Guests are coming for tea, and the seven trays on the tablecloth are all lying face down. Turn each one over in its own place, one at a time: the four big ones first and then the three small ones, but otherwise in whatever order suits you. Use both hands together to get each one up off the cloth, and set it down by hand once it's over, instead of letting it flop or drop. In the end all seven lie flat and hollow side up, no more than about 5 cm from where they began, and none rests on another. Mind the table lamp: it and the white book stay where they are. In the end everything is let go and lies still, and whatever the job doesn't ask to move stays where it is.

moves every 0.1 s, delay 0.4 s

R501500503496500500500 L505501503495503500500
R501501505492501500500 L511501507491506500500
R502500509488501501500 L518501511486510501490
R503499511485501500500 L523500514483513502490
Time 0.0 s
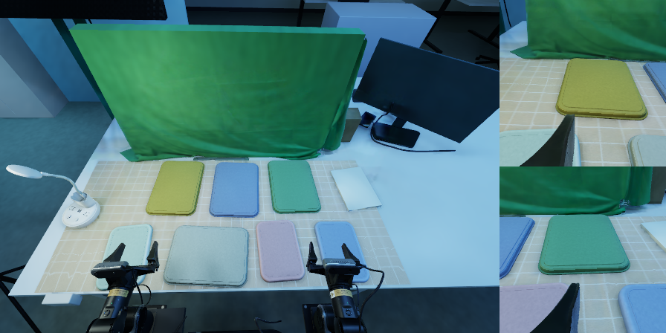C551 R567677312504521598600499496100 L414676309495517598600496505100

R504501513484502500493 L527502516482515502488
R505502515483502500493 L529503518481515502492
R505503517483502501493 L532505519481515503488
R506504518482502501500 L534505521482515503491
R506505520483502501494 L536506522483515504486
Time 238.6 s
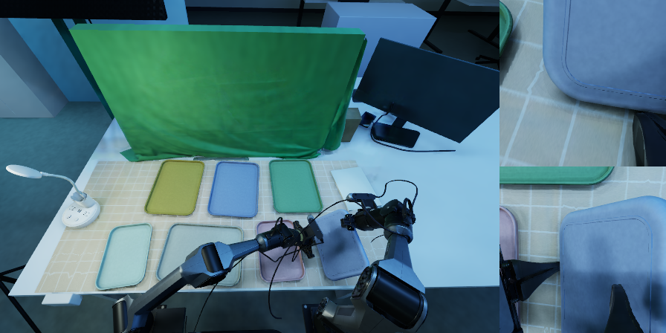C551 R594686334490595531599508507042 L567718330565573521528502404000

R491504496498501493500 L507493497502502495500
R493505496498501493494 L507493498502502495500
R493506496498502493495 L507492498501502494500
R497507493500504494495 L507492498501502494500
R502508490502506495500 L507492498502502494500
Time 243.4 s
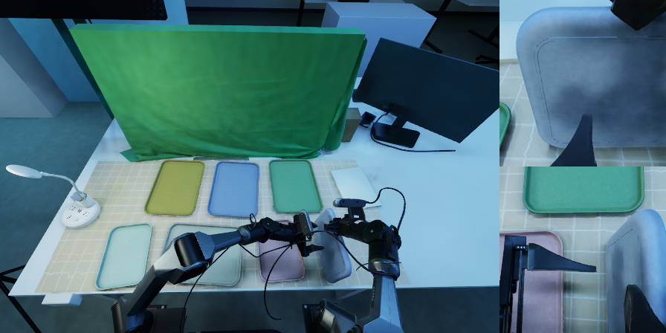C551 R578677330492584553600507504024 L566692323591540507507500400076

R513509501499502496500 L497506493497503501500
R514508501499502496500 L497506493497503501500
R514508502499502496500 L497507495497503501500
R513508501499502496500 L497507497
R513509501499502496500 L497506499
R514509501499502496500 L498505502
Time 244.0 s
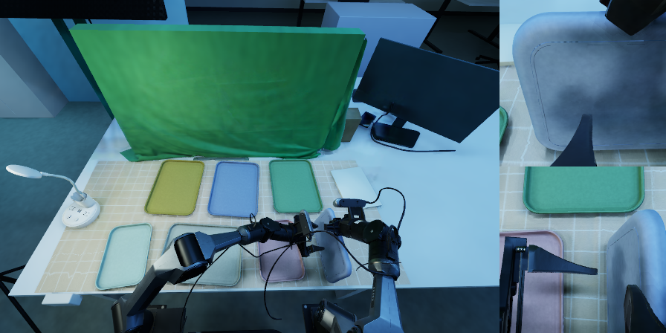C551 R577677330492584553600507504024 L566692322592540505506499400076

R514508501499502496500 L498503502
R514508501499502496500 L499502501
R513509501499502496500
R514509501499502496500
R514508501499502496500
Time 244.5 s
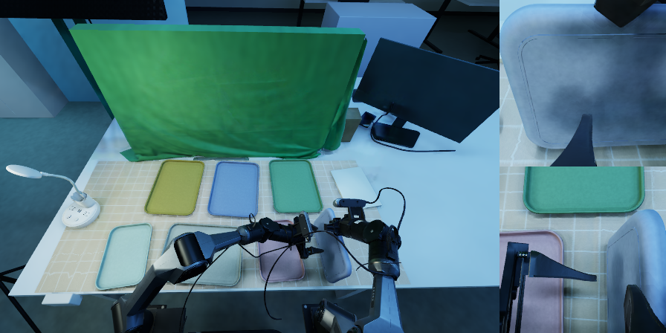C551 R577677330492584553600507504024 L565693321591540502504497400076

R515508500500503498500
R516509498501505501500
R513508499503504504500
R510507499503503505500
R507505499504502505500
R505505499504502506500
R505505499504503506500
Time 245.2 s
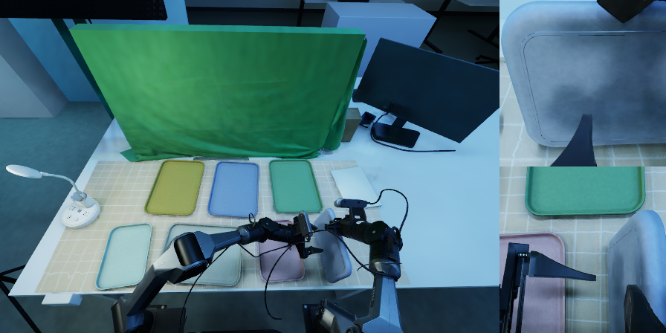C551 R578677330489583555599511503024 L565693321591541502504497400076

R506505498504504507500
R505503500504503504500
R503502502503501501500
R505501503502502498500
R510496507503504495500
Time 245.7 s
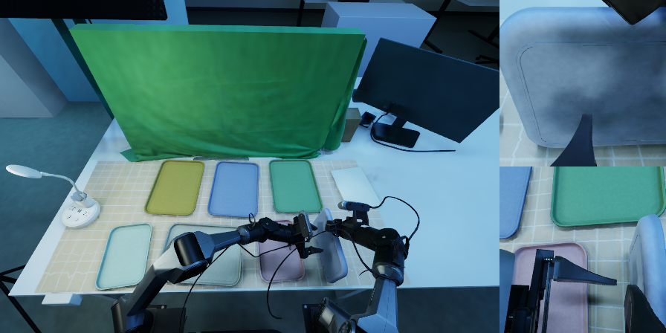C551 R573676329475576560596528505023 L565693321591541502504497400076

R514490511504505494500
R516487511504506494500
R517480511505507494500
R517474511507507494500
R516473517506506495500
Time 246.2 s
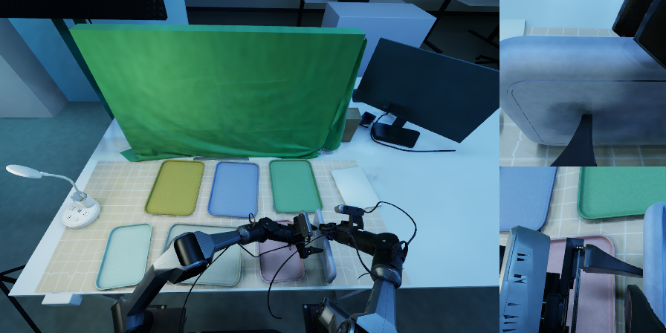C551 R567678327465574557593537509023 L565693321591541502504497400076

R514476522504505496500
R522482528503506496500
R530488530502507496500
R535492529502508496500
R534493526503508495500
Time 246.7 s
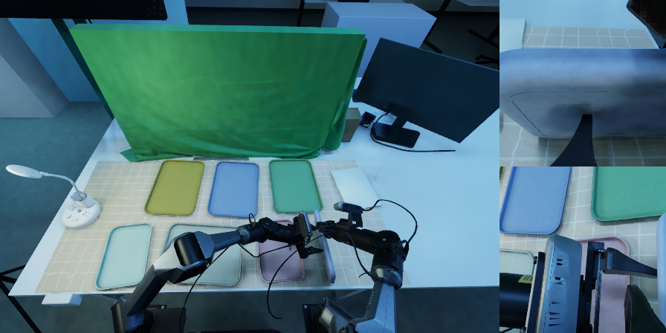C551 R563671327461572557591541510023 L565694321591541502504497400076

R533495523504507494500
R532497521504507494500
R532498520503506494500
R532498520503505493500
R532498520504505493500
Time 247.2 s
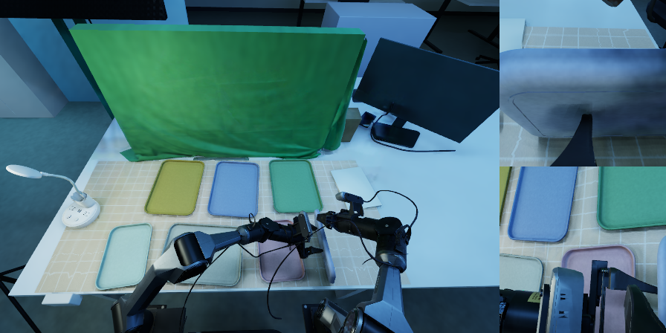C551 R565671333457573553588546507023 L565694321591541502504497400076

R531499519504505493500
R529498517505505492500
R528496516505506492500
R527495515506506491500
R526494514506506491500
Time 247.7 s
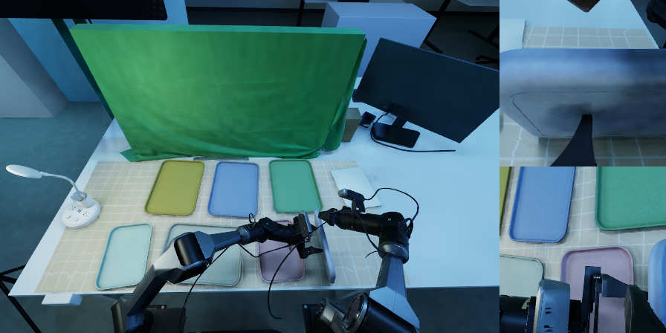C551 R567672335454573550587550506023 L565694321591541502504497400076

R526494514506506491500
R526494514506506491500
R523496513505505492500
R518499509503504494500
R513501506502503496500
R507501503501502497500
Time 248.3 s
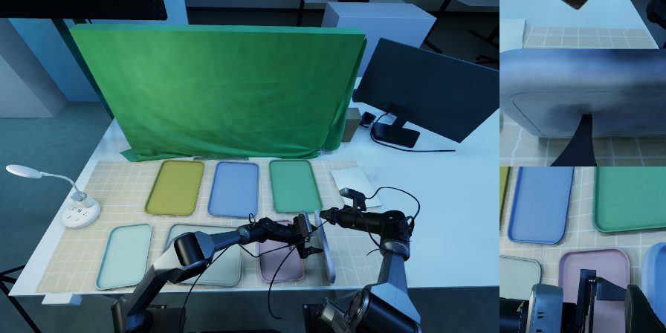C551 R569672336455573552587548507023 L565694321591541502504497400076

R503501501
hold
hold
hold
hold
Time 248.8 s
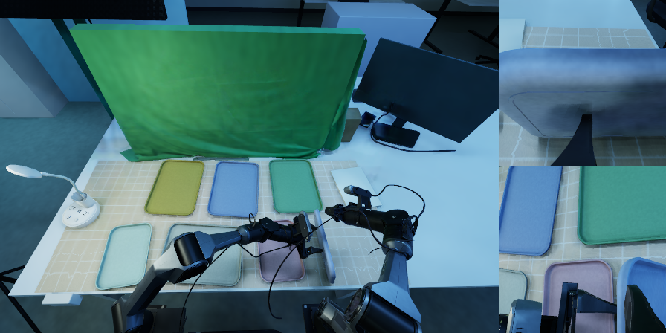C551 R573671339462574556590543505023 L565694321591541502504497400076

R494507493495499501513
R490514487492498501513
R491513488492499501507
R490516491492498502508
R490517495491497502507
R491515496492497502500
